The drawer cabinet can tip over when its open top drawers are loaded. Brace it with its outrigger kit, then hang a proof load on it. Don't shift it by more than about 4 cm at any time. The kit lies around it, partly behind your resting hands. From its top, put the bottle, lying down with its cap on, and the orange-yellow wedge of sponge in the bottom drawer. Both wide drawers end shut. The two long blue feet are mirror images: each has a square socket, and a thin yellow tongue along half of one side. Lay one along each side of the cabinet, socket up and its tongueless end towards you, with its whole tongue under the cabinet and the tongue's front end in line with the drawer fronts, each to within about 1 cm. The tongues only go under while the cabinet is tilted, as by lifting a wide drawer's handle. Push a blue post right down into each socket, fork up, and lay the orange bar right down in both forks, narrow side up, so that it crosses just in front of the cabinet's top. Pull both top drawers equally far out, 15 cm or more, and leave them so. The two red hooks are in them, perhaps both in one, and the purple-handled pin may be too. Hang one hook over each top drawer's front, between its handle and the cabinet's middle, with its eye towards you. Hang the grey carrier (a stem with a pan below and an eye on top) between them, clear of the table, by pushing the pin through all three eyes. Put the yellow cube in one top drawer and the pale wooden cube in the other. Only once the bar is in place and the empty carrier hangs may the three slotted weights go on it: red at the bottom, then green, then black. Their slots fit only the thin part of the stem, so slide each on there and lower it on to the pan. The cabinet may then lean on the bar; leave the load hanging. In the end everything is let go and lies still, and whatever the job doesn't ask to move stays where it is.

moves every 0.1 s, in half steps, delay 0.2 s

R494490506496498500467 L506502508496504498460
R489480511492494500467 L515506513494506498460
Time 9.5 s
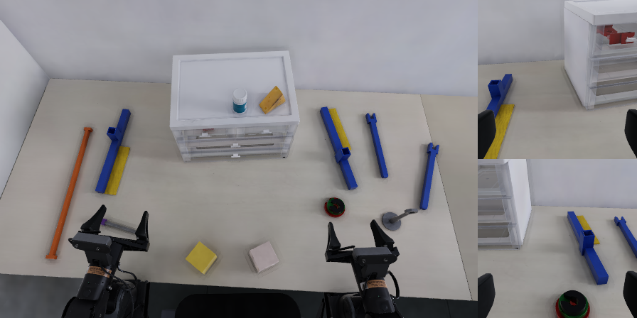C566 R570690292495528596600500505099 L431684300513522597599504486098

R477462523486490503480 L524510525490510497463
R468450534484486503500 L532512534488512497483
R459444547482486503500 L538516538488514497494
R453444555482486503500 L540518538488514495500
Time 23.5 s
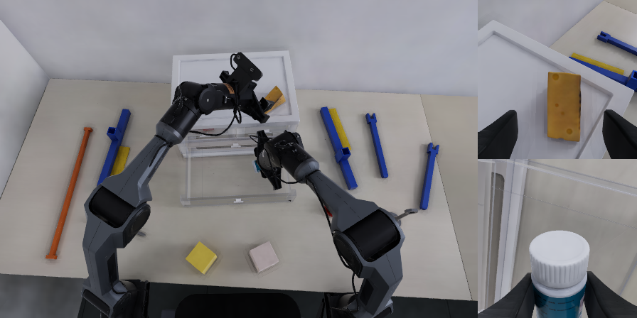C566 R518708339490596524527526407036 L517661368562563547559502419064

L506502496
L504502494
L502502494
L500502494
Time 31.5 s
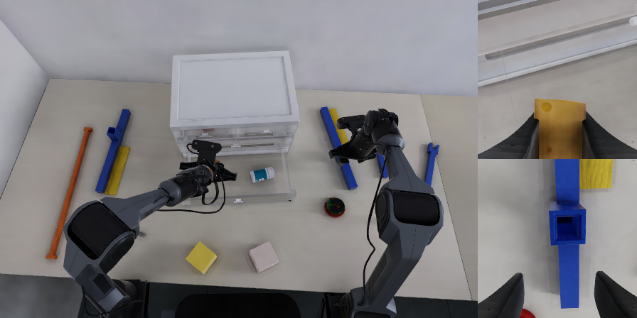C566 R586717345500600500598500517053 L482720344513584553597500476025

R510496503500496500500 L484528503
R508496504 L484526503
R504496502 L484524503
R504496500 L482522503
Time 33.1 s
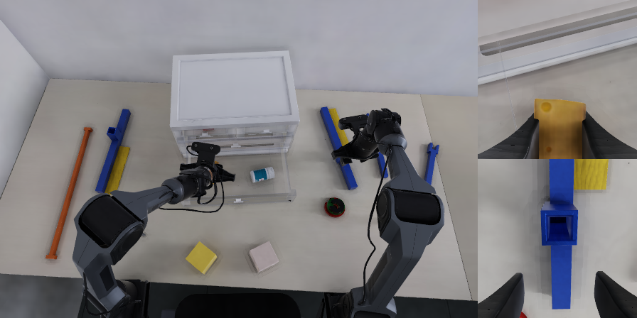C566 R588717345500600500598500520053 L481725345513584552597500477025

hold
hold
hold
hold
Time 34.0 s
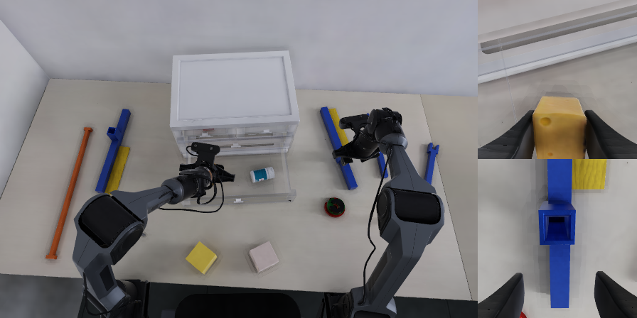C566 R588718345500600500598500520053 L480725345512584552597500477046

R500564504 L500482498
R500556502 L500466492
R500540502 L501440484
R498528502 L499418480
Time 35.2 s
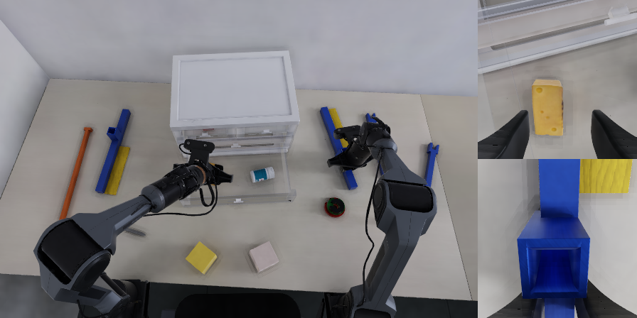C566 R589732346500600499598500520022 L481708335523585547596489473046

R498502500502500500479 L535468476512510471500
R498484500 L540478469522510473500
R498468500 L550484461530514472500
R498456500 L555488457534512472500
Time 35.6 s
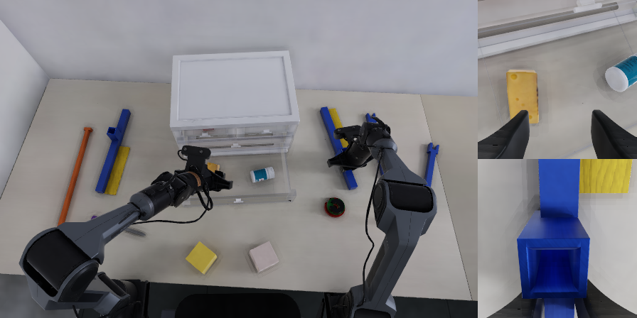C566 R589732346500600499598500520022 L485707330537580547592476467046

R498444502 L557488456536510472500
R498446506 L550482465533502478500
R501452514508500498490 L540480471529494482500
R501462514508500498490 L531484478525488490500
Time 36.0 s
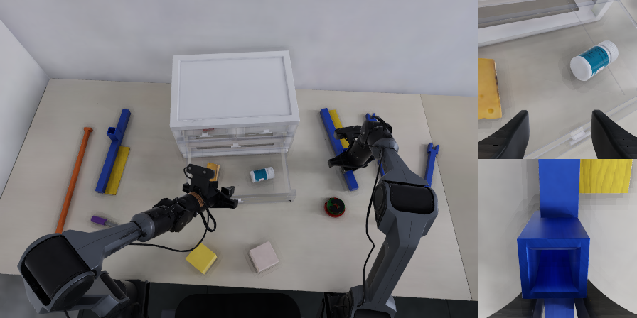C566 R588729344499600496598502520022 L493708321550566556586471457046

R501470516508500500490 L525490478522484495500
R501474514508500500490 L519494479520480501500
R501474514508500498490 L517498477518478505500
R501474514508500498490 L513510475517474509500
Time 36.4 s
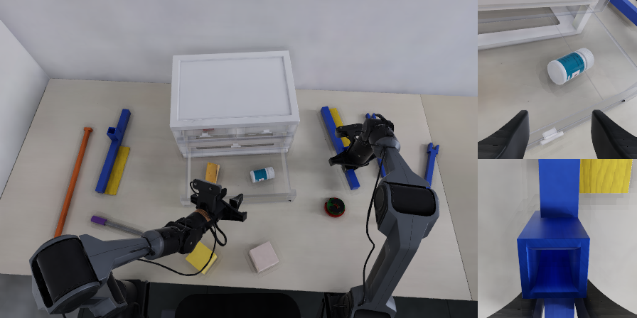C566 R588727344499600496598501520022 L498707316549558565587472459046

R501474514508500500490 L511516477515470513500
R501474514508500500490 L511522481517466517500
R501476514508500500490 L509526483517464519500
R501476516508500500490 L505520490513470515500
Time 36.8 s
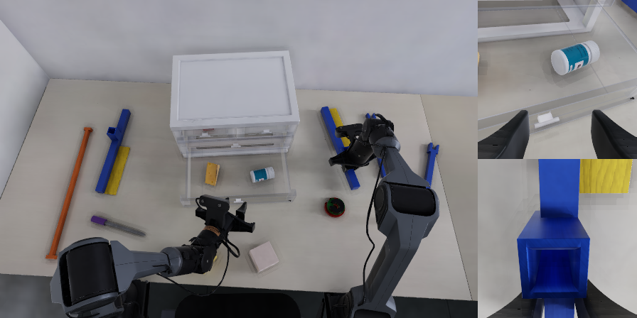C566 R588727344499600496598501520022 L500712311534557575594482470046

R501474516508500500490 L503514490511474511500
R501476516508500500490 L504512492511478509500
R501476514508500500490 L503512490511480509500
R501478514508500500490 L504508492509482509500
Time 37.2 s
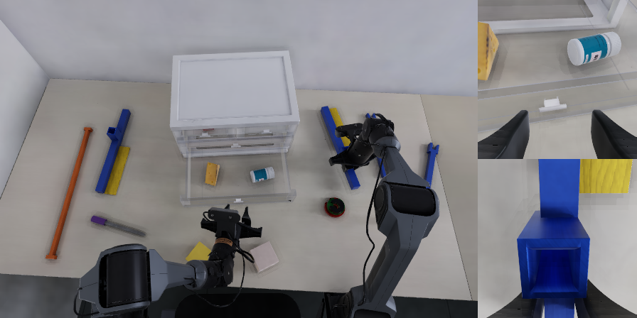C566 R588727344499600496598501520022 L500717309518555582598492484046

R501478514508500500490 L504502494506488506500
R501478514508500500490 L504500494506490506500
R501478514508500500490 L504502492506490506500
R501478514508500500490 L505504490506488506500
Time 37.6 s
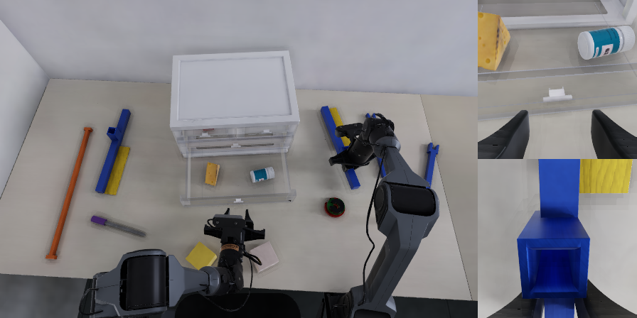C566 R588727344499600496598501520022 L500720308510553584600496491046

R501480512508500500490 L506500492506490504500
R500484508 L504498494506492504500
R500490504 L504496496506494504500
R500496502 L504494496504496502500
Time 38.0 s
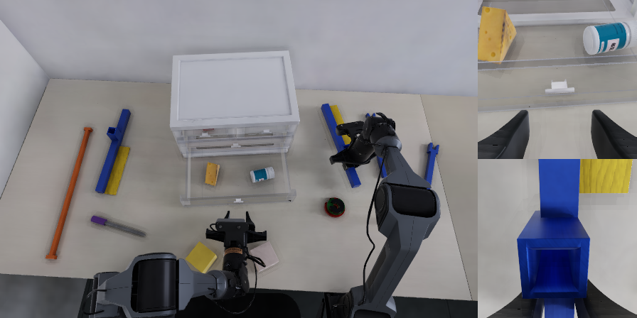C566 R588725345500600498598501521022 L500721306504552585600499496046

L504492498
L504490498
L506490498
L506490498
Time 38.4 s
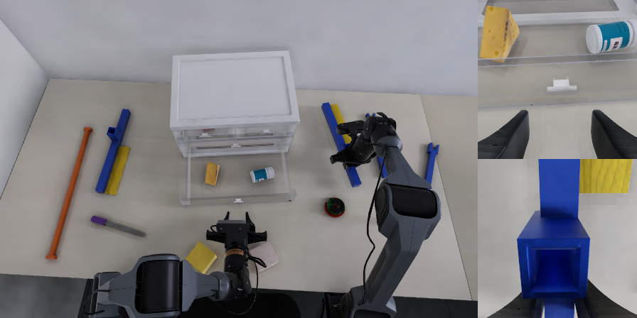C566 R589724345500600499598500521022 L500722306502551586600501497046

L506490498
L506490498
L506490498
L504492500
L502496500
hold
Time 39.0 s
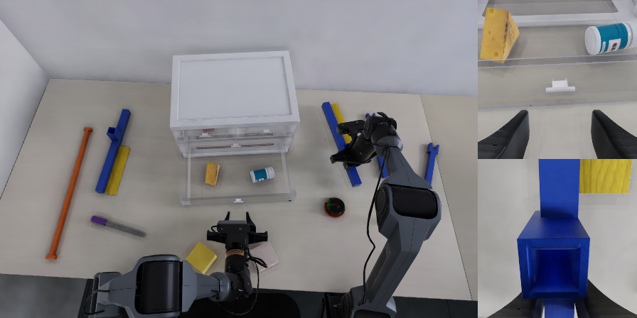C566 R589724345500600499598500521022 L500721306502550586600500497046

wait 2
L501510520
L502520540
L504530562
L507536574
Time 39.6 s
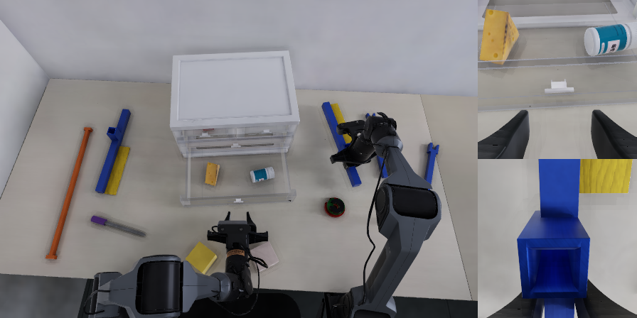C566 R589724345500600499598500521022 L500722308501550587600502498046

L507528582
L505516586
L504508568
L502504572500502498500
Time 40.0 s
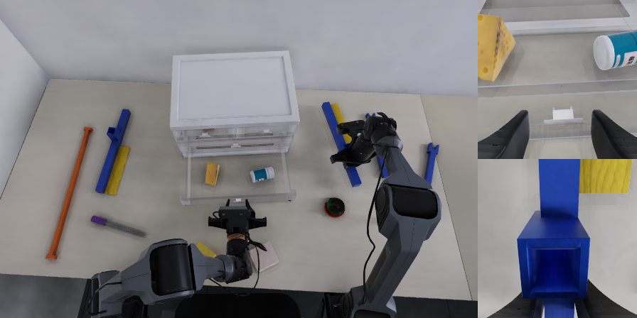C566 R589724345500600499598500521022 L500726320501550587600502498046

L503502578
L502502568
L501502574
L501502580
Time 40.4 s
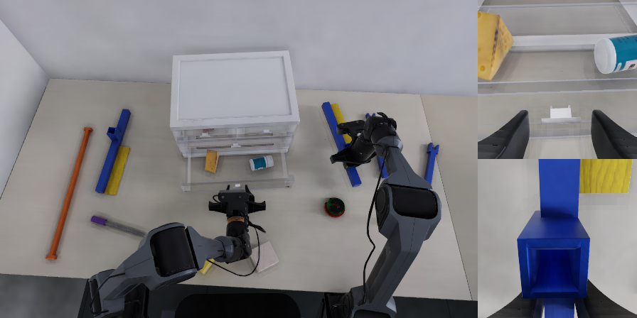C566 R589724345500600499598500521022 L500726332500549587600500500046

L502502568
L502500564
L500500560
R478494493500510500490 L501500548
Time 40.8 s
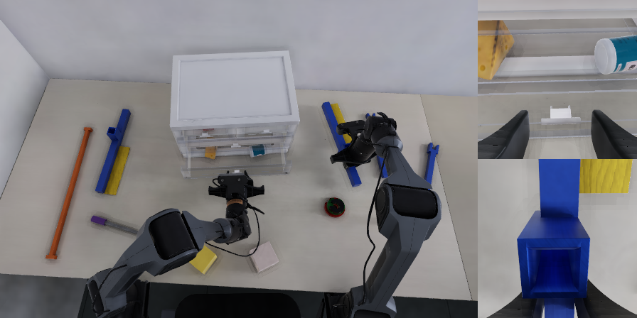C566 R589724345500600499598500521022 L499726342500549587600500500046

R455488487500518500490 L502500536
R431482478500526500490 L502494504
R414478473500528500490 L501486480
R418480473500528498490 L500480470
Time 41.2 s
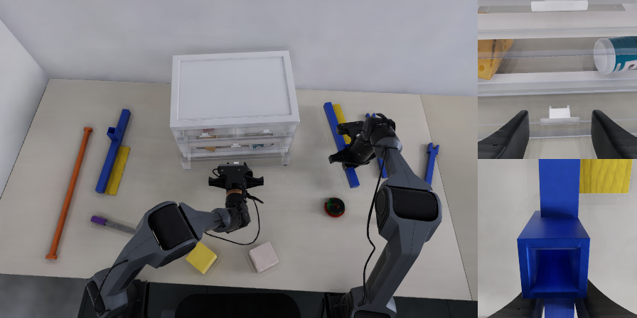C566 R584723343500600499599500513022 L499726348501550587600500499046

R422484471500530498490 L494478466496512500508
R422490467500532498490 L488478469492518498508
R424492467500532498490 L484482473490522499505
R424494465500532498490 L487486477486528497500
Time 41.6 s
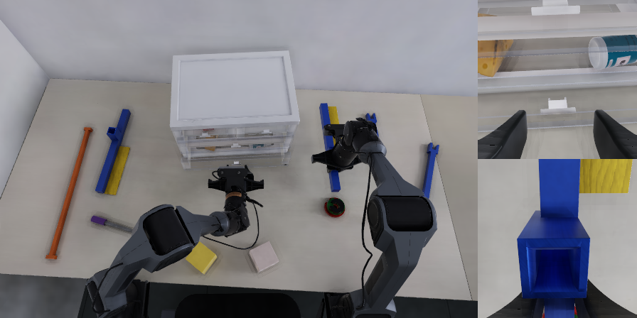C566 R570719338500600499600500497022 L499723343504551586600501495053

R424496465500532498490 L485490479484530497500
R426496464500530498490 L483494481484528497500
R426500462500532498490 L483496479482530499500
R424504463500532498490 L482496475482530499500
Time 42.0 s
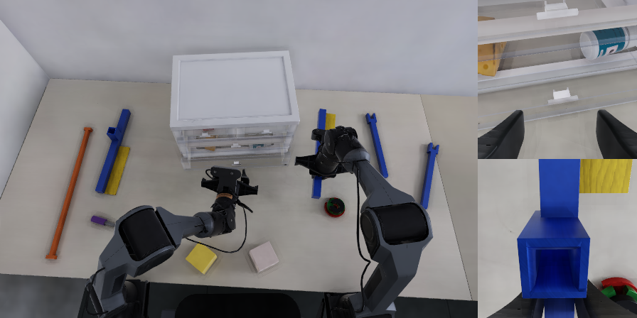C566 R557718332499600499598500479022 L496720340517556581598500480054

R428506462500532498490 L482496475482530499500
R428512462500530498490 L480496471482530501500
R428516462500532498490 L478496467480530503500
R430518462500530496490 L476498465480528505500
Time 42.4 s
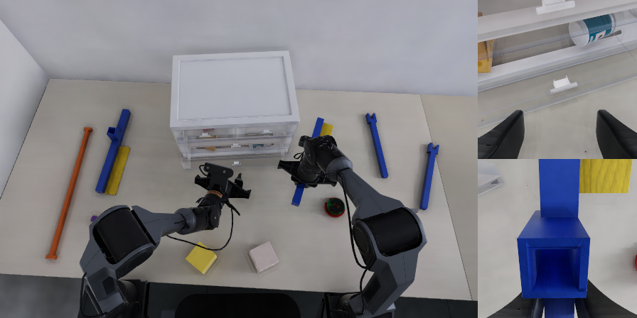C566 R545718326499600499592500462022 L494719337529562573594497465054

R429518460500532496490 L474498462481526509500
R429520458500532498490 L471498458479526511500
R433522458500530498490 L469496456479524513500
R433524456498530498490 L467496448477526515500
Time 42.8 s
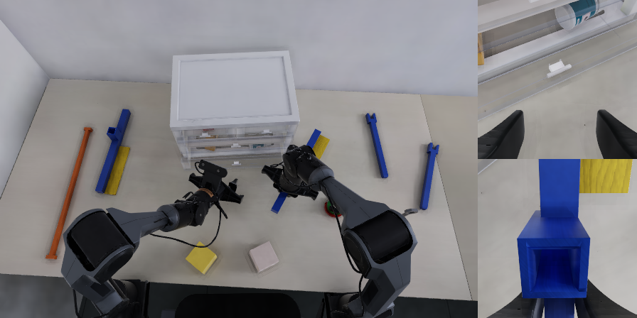C566 R532720320499600500584501446022 L491718332537570562588496452054

R431524454498532498490 L462496440475526518500
R443524459498526496490 L467498444477524515500
R458534465496522496490 L462496436475526518500
R468542470496516496490 L458492428471528520500
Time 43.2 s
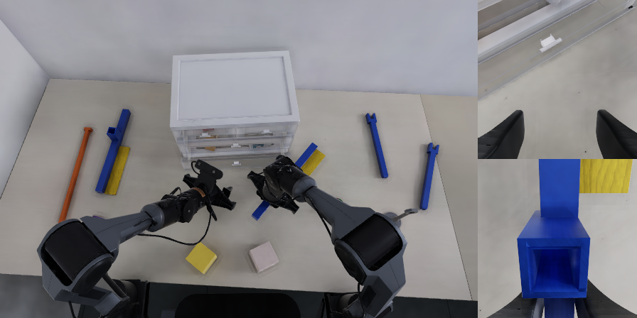C566 R520722314497600502574503432022 L487716325539578548581495442054

R485550479496510494490 L451490423472528526500
R495556484496506494490 L449488425474526532500
R501550488496502494490 L454486441482520531500
R505542490496500494490 L459482454488514529500
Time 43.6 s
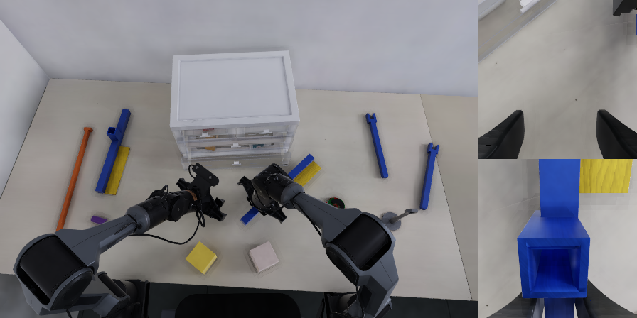C566 R516727312497600502568503427022 L481714315536588531572495431054

R505530490496498494490 L472486470493510520500
R505520490496498494490 L479490479495504514500
R505516490496498494527 L485492489498502508500
R505516488496498494527 L492494494
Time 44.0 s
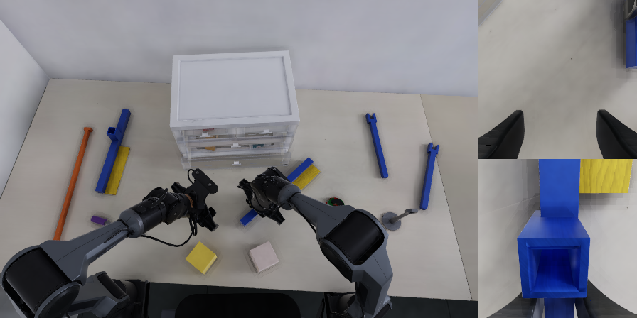C566 R515731312497600502568504427022 L477712309527593524567500426054

R505516488496498494522 L494494496
R505516488496498494500 L494496496
R507516488496498492500 L494496496
R507516486496498492500 L494496496
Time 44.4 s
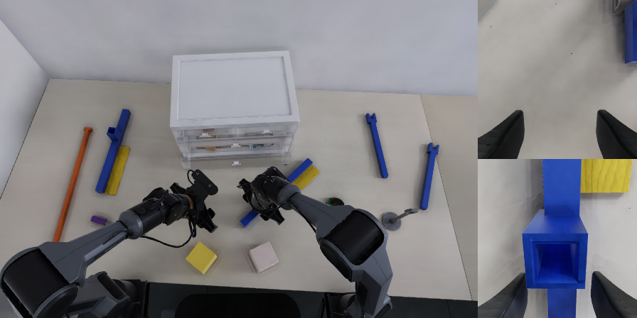C566 R515731312497600502568504427048 L477712309526593524567501426054

R507516486496498492500 L494496496
R507516488496498492500 L494496496
R509516487496498492500 L496496496
R509492487496498492500 L496498498
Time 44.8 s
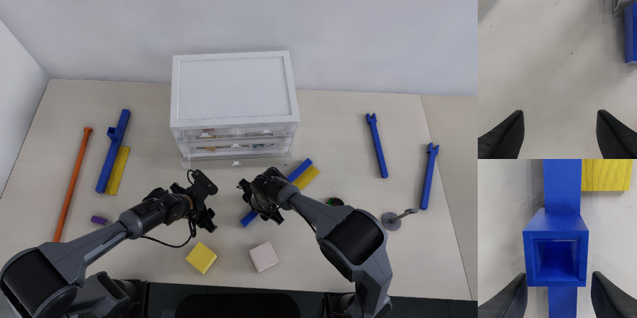C566 R515731312497600502568504427048 L476712309526594524567501426054

R509468487496498492500
R513442487496498494500 L516500499
R517428485496498492500 L534502500
R519440483494496492500 L538504500
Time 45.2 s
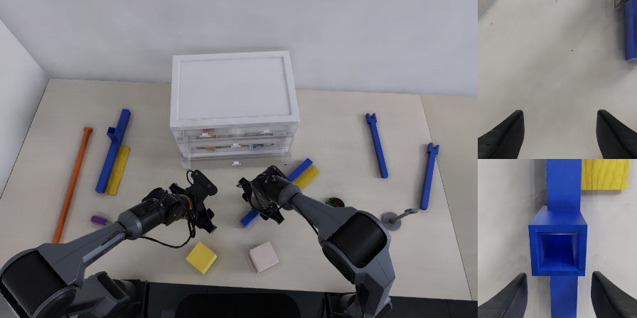C566 R515725312496600503568505427048 L477711308525594524567501426054

R545460477494496492500 L548510501
R571476474494496492500 L560514500
R586484473494498492500 L568514502
R594498470491498491500 L574514501
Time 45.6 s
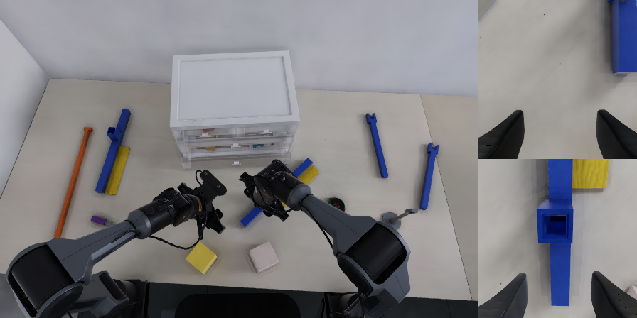C566 R518714311495600505568507427048 L485712308525594524567501426054

R596508468489498491500 L576516501
R598516468490498493500 L578516499
R598518468490498493500 L572516500
R596518470492498494500 L566516500
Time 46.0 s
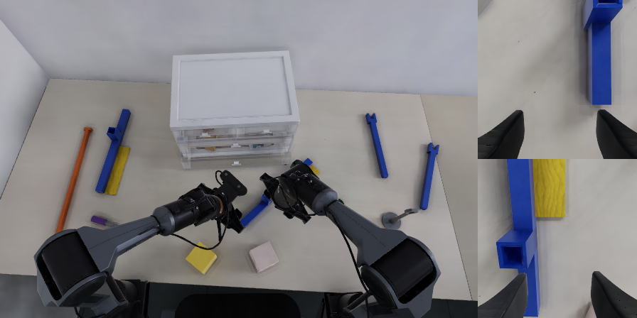C566 R533712308497600504568505427048 L498713309526593525567501426054

R592516470492498494500 L562516500498500502500
R590516470492498494500 L550514499
R584516469494496496500 L538512498
R576516471494496496500 L528512498
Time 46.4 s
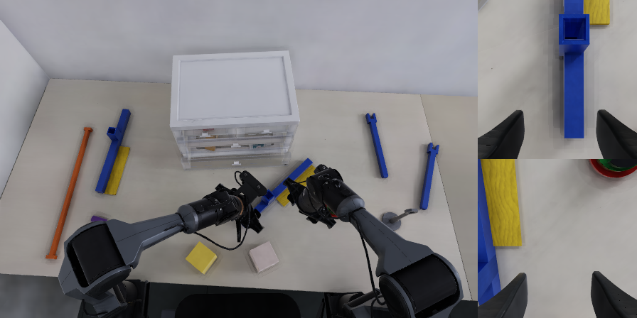C566 R548713305498600502568503427048 L509714309526593525567501426054

R559514474494496496500 L518512499
R547514477492498496500 L510510499
R539514478492498496500 L506510500
R535514478492498496500 L504510500
